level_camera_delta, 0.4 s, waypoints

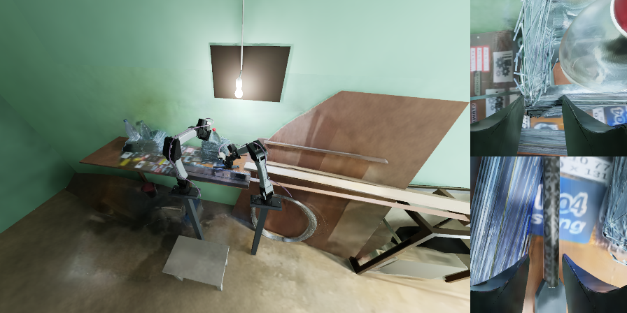R -81 901 963, -66 73 14, -4 -22 98, 35. L -260 691 1090, 8 61 79, 95 19 -25, 40. Camera 934, 0 63 77, 100 0 0

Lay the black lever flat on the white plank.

R500504505501501501501 L500500500500500500499
